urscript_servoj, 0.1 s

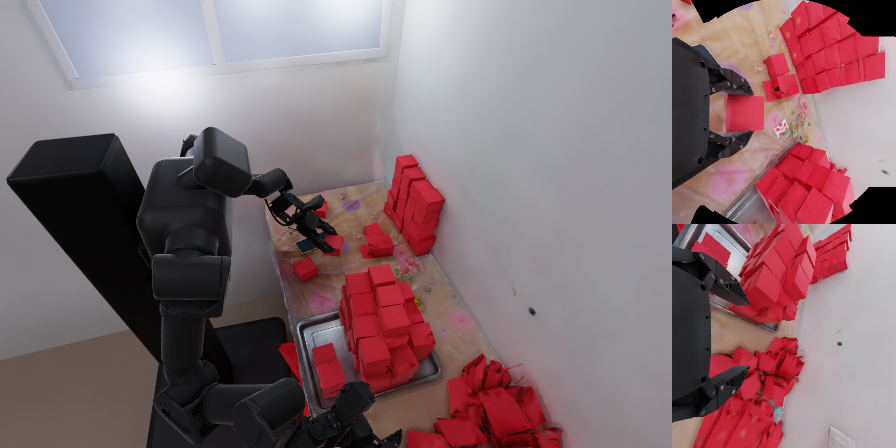R joints 13 -12 -45 -132 18 51 80, 378 -440 204, 75 31 -58, 39 -92 1, 108. L joints 21 39 -2 -145 51 61 23, 363 170 112, 68 -28 -68, -38 -93 0, 62. Camera 213 -674 1056, 13 70 -70, 98 -18 0
servoj([0.2327, -0.2097, -0.7901, -2.3116, 0.3219, 0.8905, 1.3993]) # right
rq_move(0) # right
servoj([0.3675, 0.6775, -0.0421, -2.5383, 0.8887, 1.0625, 0.3933]) # left
rq_move(107) # left

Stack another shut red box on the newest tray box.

servoj([0.2964, 0.8052, -0.1852, -2.5838, 0.8063, 1.0531, 0.2096]) # left
rq_move(112) # left
